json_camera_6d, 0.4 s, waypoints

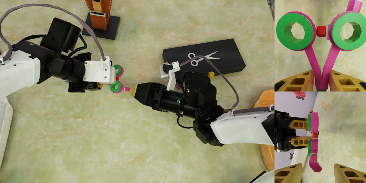R -2 2 672, -89 -24 38, 35 15 92, 39. L -110 -35 701, 49 16 86, -3 99 -17, 18. Camera 707, 4 -42 -91
{"right": {"position": [-0.002, 0.002, 0.672], "rotation": [0.274, -0.961, 0.047, 0.354, 0.146, 0.924], "gripper": 0.039}, "left": {"position": [-0.110, -0.035, 0.701], "rotation": [0.873, -0.051, -0.486, -0.035, 0.986, -0.166], "gripper": 0.018}}

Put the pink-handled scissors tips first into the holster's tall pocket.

{"right": {"position": [-0.004, -0.001, 0.666], "rotation": [-0.001, -0.832, -0.555, 0.411, -0.506, 0.758], "gripper": 0.040}, "left": {"position": [-0.110, -0.035, 0.701], "rotation": [0.873, -0.044, -0.487, -0.038, 0.987, -0.156], "gripper": 0.000}}
